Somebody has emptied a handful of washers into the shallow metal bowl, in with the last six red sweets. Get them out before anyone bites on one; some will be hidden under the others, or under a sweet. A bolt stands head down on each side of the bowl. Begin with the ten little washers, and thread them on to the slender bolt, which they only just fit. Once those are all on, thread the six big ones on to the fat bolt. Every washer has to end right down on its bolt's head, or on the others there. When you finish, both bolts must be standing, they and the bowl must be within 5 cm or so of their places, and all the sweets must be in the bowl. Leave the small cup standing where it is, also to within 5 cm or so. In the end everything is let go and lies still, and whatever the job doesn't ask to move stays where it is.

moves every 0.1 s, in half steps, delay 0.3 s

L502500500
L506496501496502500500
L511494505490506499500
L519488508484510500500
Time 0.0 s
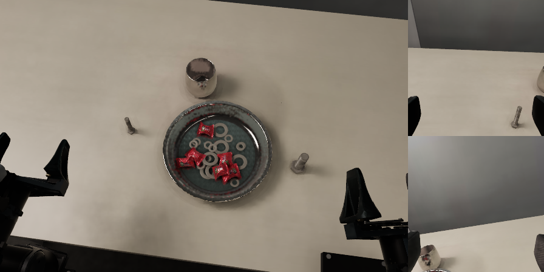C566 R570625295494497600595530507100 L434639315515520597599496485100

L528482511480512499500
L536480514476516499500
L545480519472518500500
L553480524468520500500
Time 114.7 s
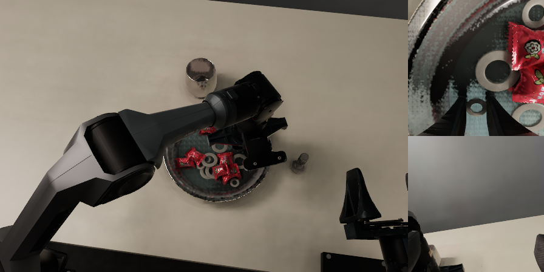C566 R570625295494497600595530507100 L526687331499600505403500477018

L498452500
L498452498
L502456502
L506464503
L506470503
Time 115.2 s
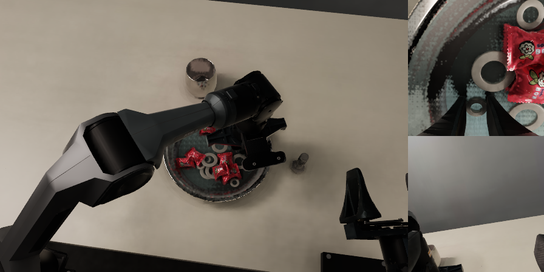C566 R570625295494497600595530507100 L525686330498600504403499477018

L506472503
L504476503
L504484503
L502492502
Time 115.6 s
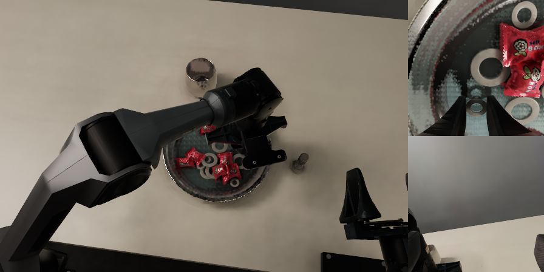C566 R570625295494497600595530507100 L525683330498600505403499477018

hold
hold
hold
L484468500507488495500
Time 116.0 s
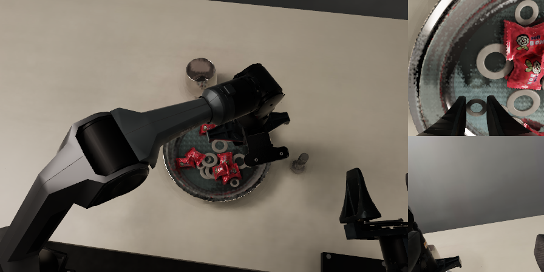C566 R570625295494497600595530507100 L526681331500600506403501477018

L472434500515478490500
L446438505515470494500
L433460514512468500500
L425486515507470507500
L417498516505470511500
L413500517505472511500
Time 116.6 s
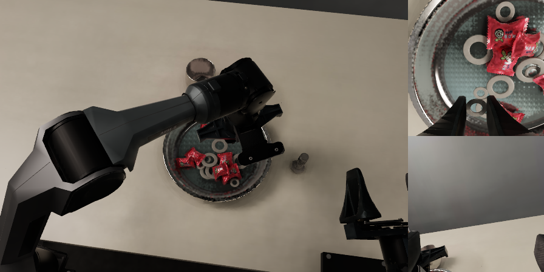C566 R570625295494497600595530507100 L520671330500599511406504467018

L413500515505472509500
L413500515505472507500
L413500515507472507500
L415500517509472505500
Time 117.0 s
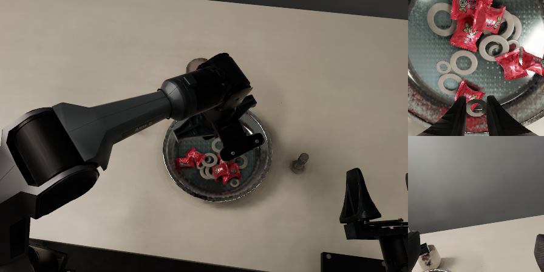C566 R570625295494497600595530507100 L507669332492599513412499453018

L415500517513472504500
L415500517514474502500
L415500517514474502500
L419500516512476500500
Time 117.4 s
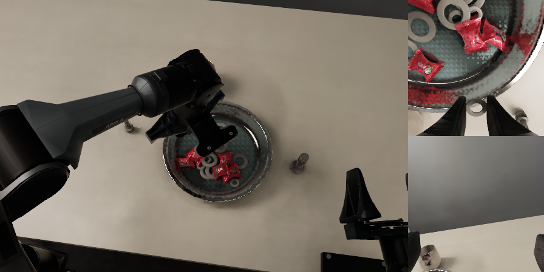C566 R570625295494497600595530507100 L492668333485598513420496440018

L427500515512478500500
L439502514512480500500
L451502512510484501500
L461504511510488499500
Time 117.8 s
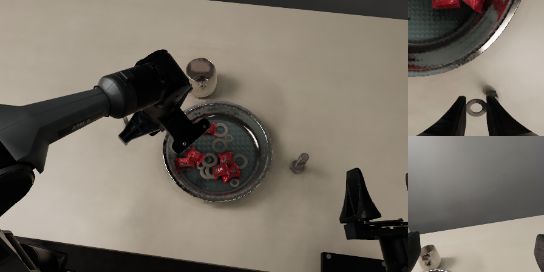C566 R570625295494497600595530507100 L478666334480596517430498429018

L473510513506494499500
L482516516
L488518518
L492518513
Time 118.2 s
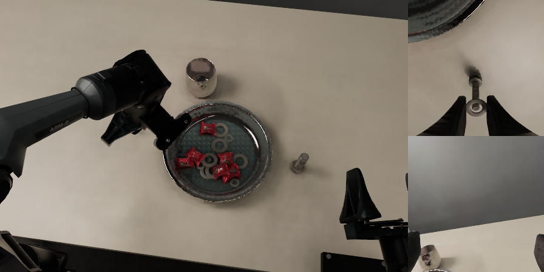C566 R570625295494497600595530507100 L469666336477595519437500423018

L492520513
L492524513
L492526513
L493524511
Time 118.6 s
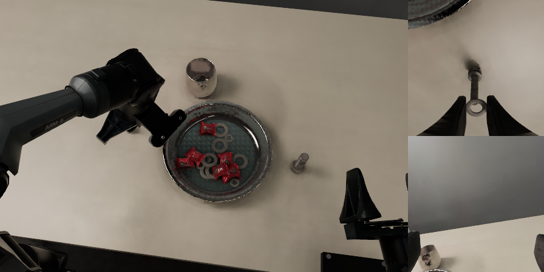C566 R570625295494497600595530507100 L467666337477595520438501422018

L495522507
L497520504
L499518504
L500518504
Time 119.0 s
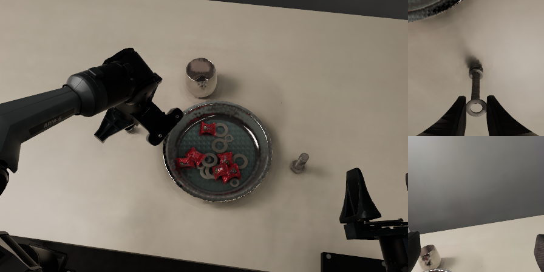C566 R570625295494497600595530507100 L466667339478595521438502421018

L500518504
L500514502
L500508502
L500504502
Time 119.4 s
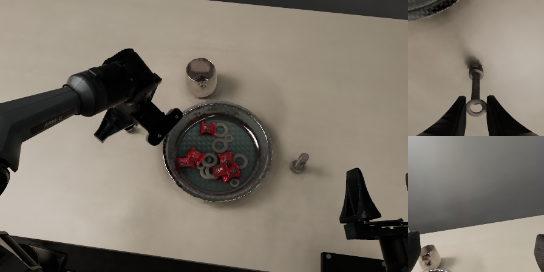C566 R570625295494497600595530507100 L466668339478595520438502422018

hold
hold
hold
hold
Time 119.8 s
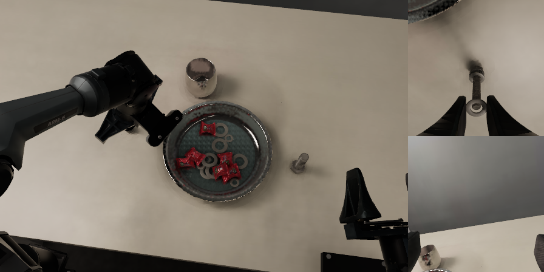C566 R570625295494497600595530507100 L466670339477595520437502422018

L496502502
L493506507
L491508507
L491510507
L493510505
L493508507
L493508505
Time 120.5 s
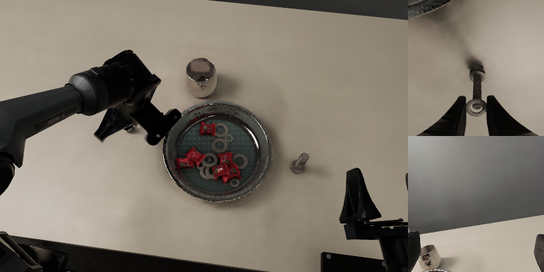C566 R570625295494497600595530507100 L465671340478595520437502422018

L493508505
L495506505
L495506505
L496504502
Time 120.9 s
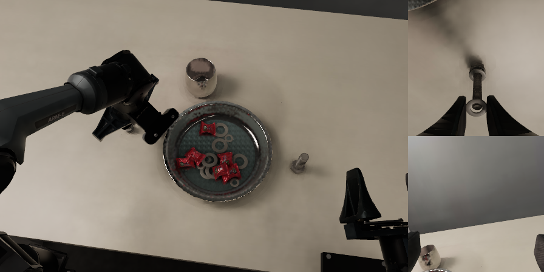C566 R570625295494497600595530507100 L464672341478595520437502422018

hold
L500504500
L502506498
L502508498
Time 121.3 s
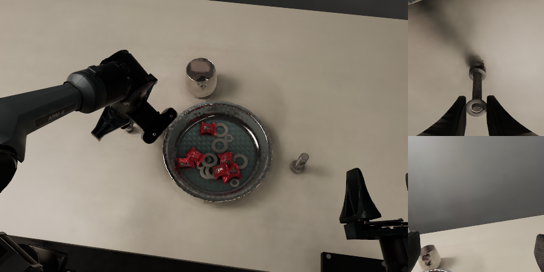C566 R570625295494497600595530507100 L463673342478595520437502422018

L502510498
L502508498
L502504500
hold
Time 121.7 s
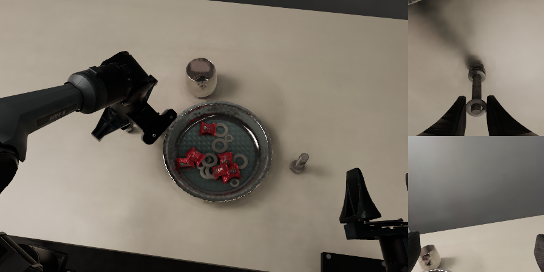C566 R570625295494497600595530507100 L463674342477595520437502422018

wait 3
L504506498
L504512498
L504520498
L502524498
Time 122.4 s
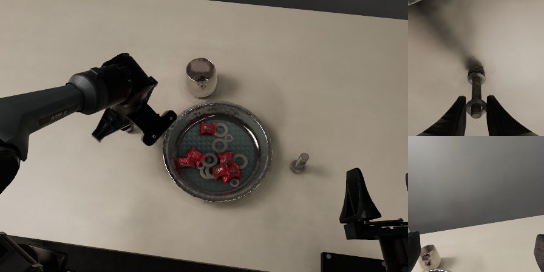C566 R570625295494497600595530507100 L463674342477595520437501423018

L504524498
L504522500
L504514500500500498514
L504506498500500498509
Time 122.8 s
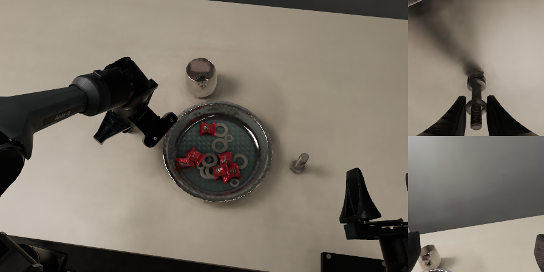C566 R570625295494497600595530507100 L463677342477595520438502422018

L502502498500500500505
hold
hold
hold
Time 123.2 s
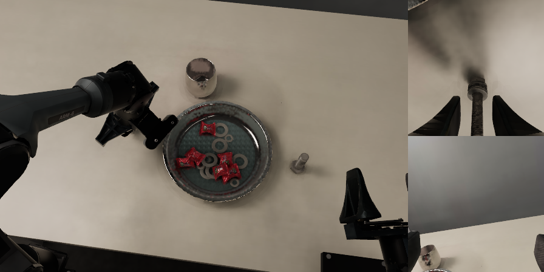C566 R570625295494497600595530507100 L463680342478595520437502422027

L511478489
L520456481
L548450478499500494500
L570448479498498486500
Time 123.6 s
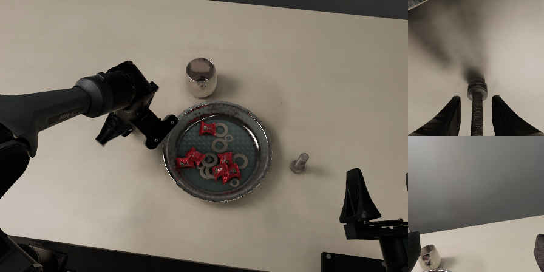C566 R570625295494497600595530507100 L463680342478595520438502422027

L566460482498496484500
L573476485493496479500
L579488490493496475500
L590494493490496471500
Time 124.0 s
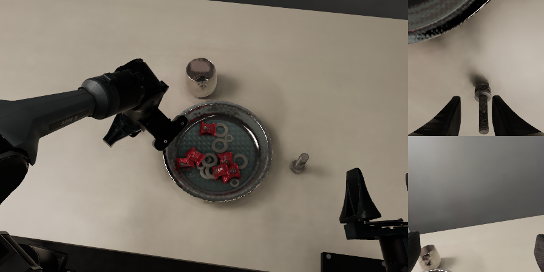C566 R570625295494497600595530507100 L470675339480596520436502423027

L596502494488498471500
L600504493488498469500
L602504495490498469500
L602504495490498469500
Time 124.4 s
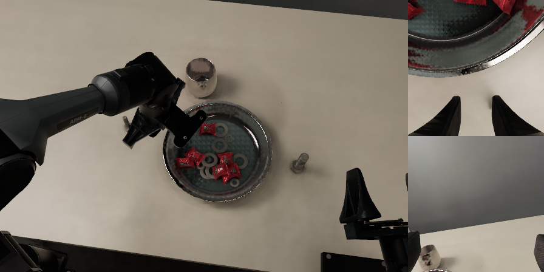C566 R570625295494497600595530507100 L481673337491598516440507421027

L602502497490500469500
L596500498490500469500
L572498497493500477500
L562496498496500480500
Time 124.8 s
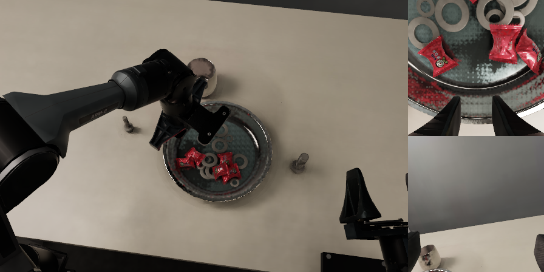C566 R570625295494497600595530507100 L496675337505599509442510419027

L556496499496500482500
L554494499496500482500
L550494500496500482500
L542492499498500486500
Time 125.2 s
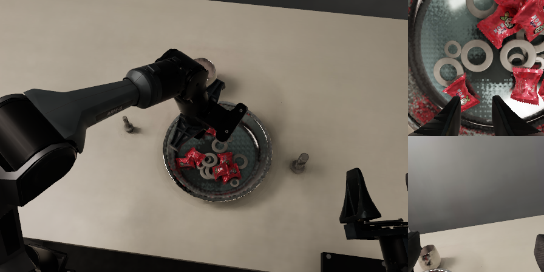C566 R570625295494497600595530507100 L506677336515599505444513418027

L538492501499500488500
L534492502499500488500
L532492502499500488500
L532492500499500488500
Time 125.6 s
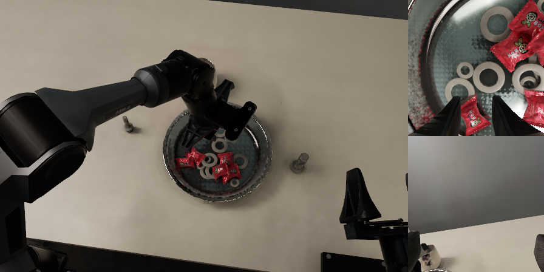C566 R570625295494497600595530507100 L512677336521598503445514418027

L530490500499500490500
L526490501501500492500
L520488501501500494500
L514490502501500494500
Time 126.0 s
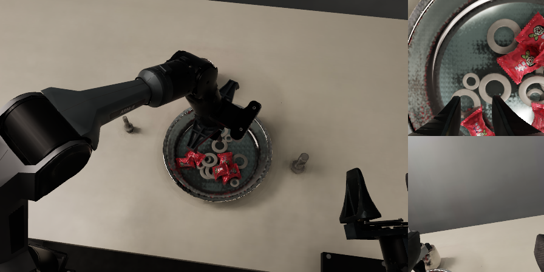C566 R570625295494497600595530507100 L515678336525597502446515417027

L512488502
L512490502
L512490502
L510490503
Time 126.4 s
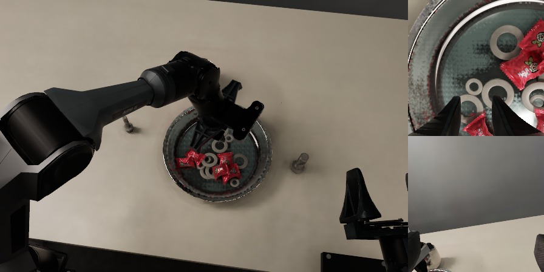C566 R570625295494497600595530507100 L516678335526597502446516417027

L506492501
L504496500
hold
hold
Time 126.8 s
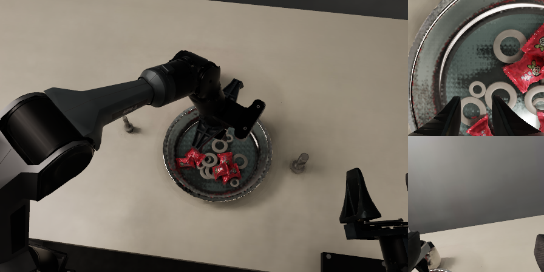C566 R570625295494497600595530507100 L518677336527596502446517417027

hold
L506508501500500500473
L512518502500500500473
L517528504500500500487
L517536504
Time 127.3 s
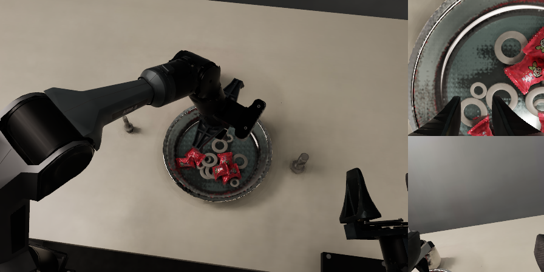C566 R570625295494497600595530507100 L518677336528596502447517417021

L510540503
L506540501
L502534502
L500530498
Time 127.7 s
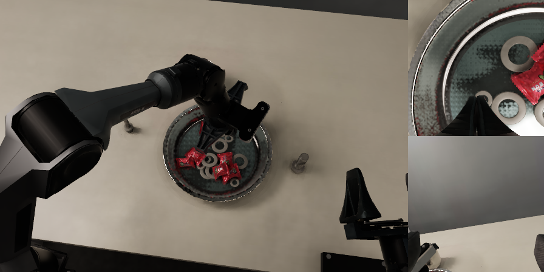C566 R570625295494497600595530507100 L520680336528596502446518417000

L496526497
L495522495
L493518495
L493516495
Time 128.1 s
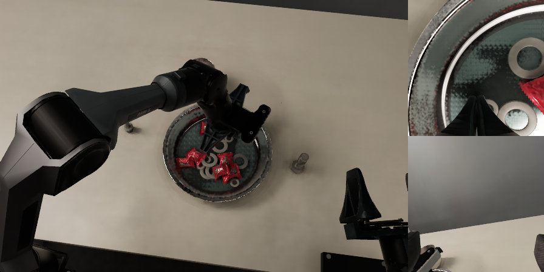C566 R570625295494497600595530507100 L522684337529596503447519418000

L493514493
L493514493
L499512492
L505510493
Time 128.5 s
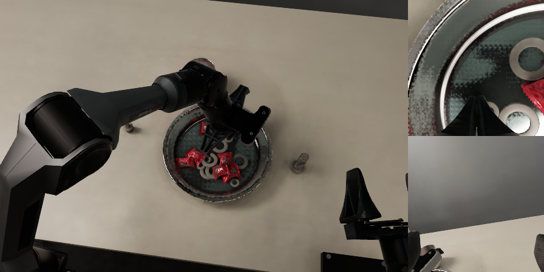C566 R570625295494497600595530507100 L522685337529596503447519418000

L513506492
L517506494
L517506492
L513506492
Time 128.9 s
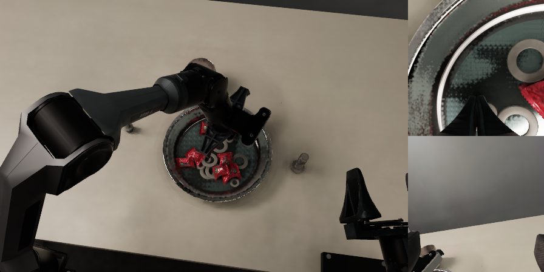C566 R570625295494497600595530507100 L522686337529596503446519418000

L505506495
L500506498
L496492499
L494474499
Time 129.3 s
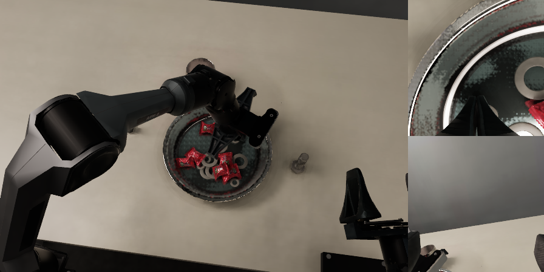C566 R570625295494497600595530507100 L526686336530595503447519418000

L490460499498500518500
L488448500498500534500
L486440500505498538529
L478446499510496535529
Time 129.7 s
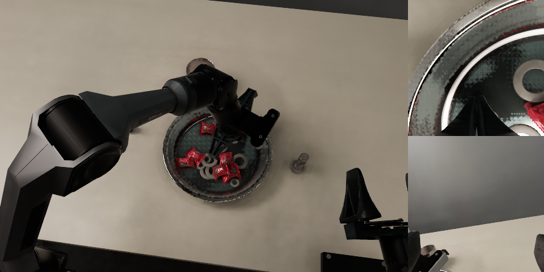C566 R570625295494497600595530507100 L526685336528596502447517417000

L478470499507496523520
L484486502506498513500
L489492505503498508500
L491496505
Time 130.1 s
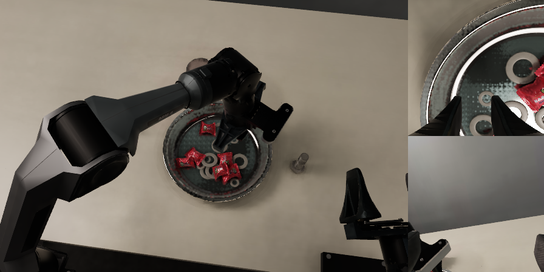C566 R570625295494497600595530507100 L525676335511599504444510418028

L495496505
L494496503
L494498503
hold
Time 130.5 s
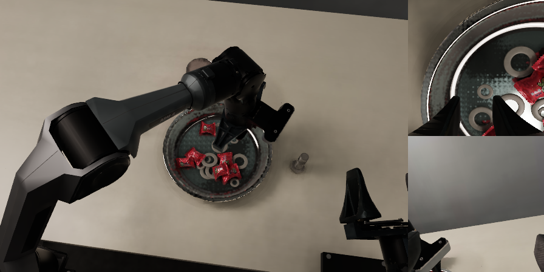C566 R570625295494497600595530507100 L525675335509599505444510418028

hold
hold
hold
L498504500496486500500
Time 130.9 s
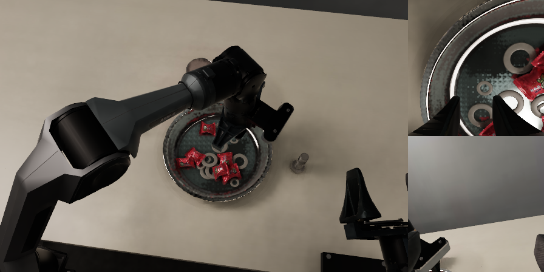C566 R570625295494497600595530507100 L524675336508600506444509417028

L498508498494470501500
L496512499492458501500
L494514499492454501500
L494514499492454501500
L494514501494452501500
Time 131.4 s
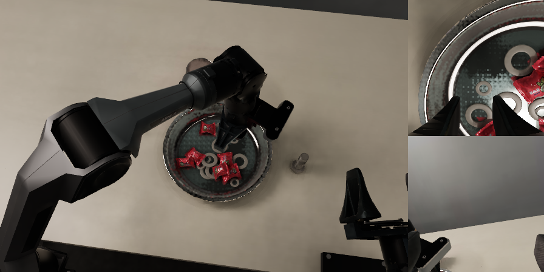C566 R570625295494497600595530507100 L524676336507600505452508413028

L494514501494452501500
L494514501494452501500
L494522501494466503500
L494530501495482505500
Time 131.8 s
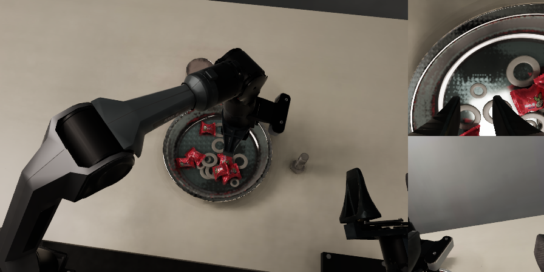C566 R570625295494497600595530507100 L523678335505600503476504403028

L496536502497494504500
L499538504497498504500
L500530504
L501520506
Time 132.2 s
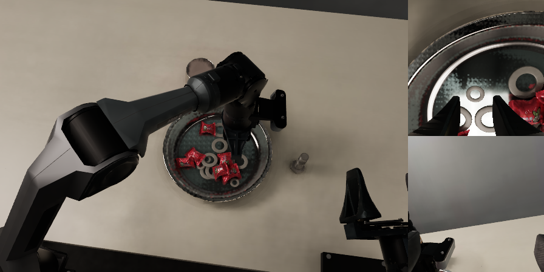C566 R570625295494497600595530507100 L522681335502600501492502400028

L501512506
L503510506
L503510506
L503508506
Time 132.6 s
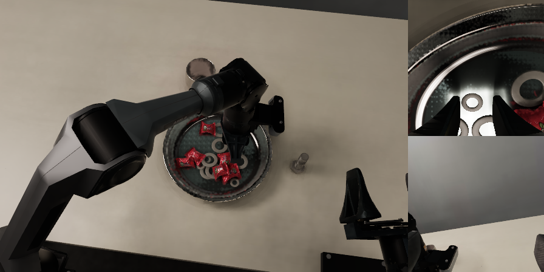C566 R570625295494497600595530507100 L522686335500600499493499400028

L500506504
L500506504
L500506504
L500506504
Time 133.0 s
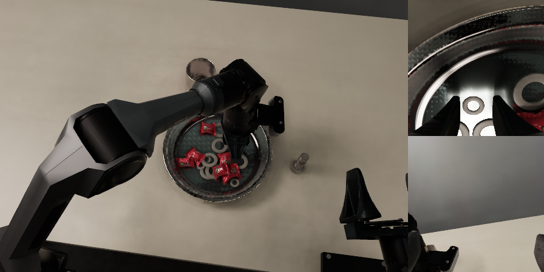C566 R570625295494497600595530507100 L522687335500600500493500400028

L500506504502498498484
L498506502500500500484
L498506500500500500491
L498504500500500500495
L500504500500500500495
L500504500500500500495
